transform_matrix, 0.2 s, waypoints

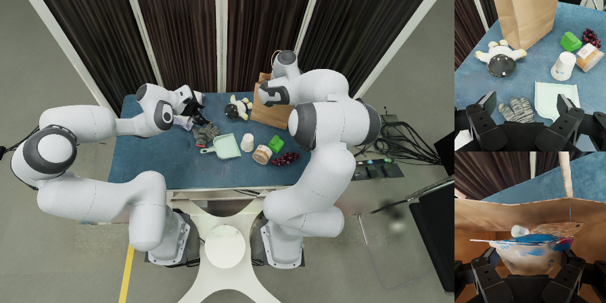R 631 -236 189, 29 -8 -95, -34 -94 -2, 74. L 474 107 218, 25 -63 -73, -93 -38 1, 80. Camera -196 -7 1159, 46 1 -89, 3 -100 1
right matrix: 0.894 -0.344 0.288 0.631 -0.335 -0.939 -0.081 -0.236 0.299 -0.025 -0.954 0.189; gripper: 0.074
left matrix: 0.279 -0.926 0.253 0.474 -0.677 -0.377 -0.633 0.107 0.681 0.005 -0.732 0.218; gripper: 0.080

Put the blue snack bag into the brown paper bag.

right matrix: 0.894 -0.344 0.287 0.629 -0.335 -0.939 -0.083 -0.236 0.298 -0.023 -0.954 0.189
left matrix: 0.279 -0.926 0.253 0.474 -0.677 -0.377 -0.633 0.107 0.682 0.005 -0.732 0.218
